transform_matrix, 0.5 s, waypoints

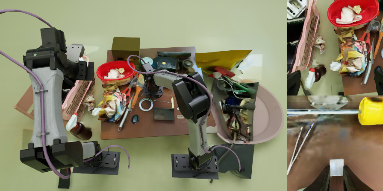R 366 -26 14, 19 1 -98, 1 -100 -1, 15. L 283 273 313, 48 -1 -88, -1 -100 0, 90. Camera -107 9 850, 48 1 -87, 4 -100 0
right matrix: 0.982 0.007 0.191 0.366 0.005 -1.000 0.010 -0.026 0.191 -0.009 -0.982 0.014; gripper: 0.015
left matrix: 0.876 -0.010 0.483 0.283 -0.007 -1.000 -0.007 0.273 0.483 0.003 -0.876 0.313; gripper: 0.090

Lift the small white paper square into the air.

right matrix: 0.937 0.296 0.187 0.361 0.268 -0.950 0.161 -0.023 0.225 -0.101 -0.969 0.071; gripper: 0.011
left matrix: 0.880 -0.019 0.476 0.286 0.000 -0.999 -0.040 0.266 0.476 0.035 -0.879 0.309
